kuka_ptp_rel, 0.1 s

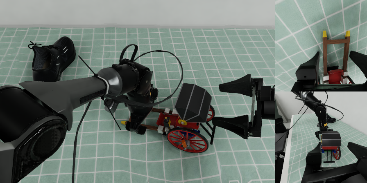R joints -10 81 -42 -100 -68 58, 299 -142 182, 35 84 -41, 93 -38 1, 93. L joints -37 121 -89 -2 49 -106, 365 25 22, 13 -15 -98, 93 -33 17, 90. Camera 12 52 577, 63 -1 -77, -1 -100 1

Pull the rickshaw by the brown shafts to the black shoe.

R: GRIP(94.0)
L: PTP_REL {A1 -0.01, A2 0.00, A3 0.04, A4 0.00, A5 -0.05, A6 0.00}
L: GRIP(84.7)
